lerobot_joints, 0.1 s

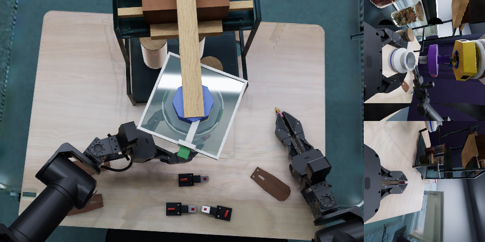R joints 6 -24 32 -56 -24 -37 6, 430 -202 21, 88 37 -30, 39 -92 0, 8. L joints -6 36 -41 -76 23 -23 -36, 372 28 115, 37 -90 -25, -93 -38 -1, 84. Camera 167 53 1206, 20 1 -98, 6 -100 0
{"right_j1.pos": 5.6, "right_j2.pos": -24.4, "right_j3.pos": 31.7, "right_j4.pos": -56.4, "right_j5.pos": -24.0, "right_j6.pos": -36.8, "right_j7.pos": 5.7, "right_grip.pos": 7, "left_j1.pos": -5.7, "left_j2.pos": 35.8, "left_j3.pos": -40.9, "left_j4.pos": -76.1, "left_j5.pos": 22.7, "left_j6.pos": -22.7, "left_j7.pos": -36.1, "left_grip.pos": 78}

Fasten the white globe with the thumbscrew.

{"right_j1.pos": 5.6, "right_j2.pos": -24.4, "right_j3.pos": 31.7, "right_j4.pos": -56.4, "right_j5.pos": -24.0, "right_j6.pos": -36.8, "right_j7.pos": 5.7, "right_grip.pos": 0, "left_j1.pos": -5.6, "left_j2.pos": 36.0, "left_j3.pos": -40.9, "left_j4.pos": -76.5, "left_j5.pos": 22.8, "left_j6.pos": -22.6, "left_j7.pos": -36.1, "left_grip.pos": 65}
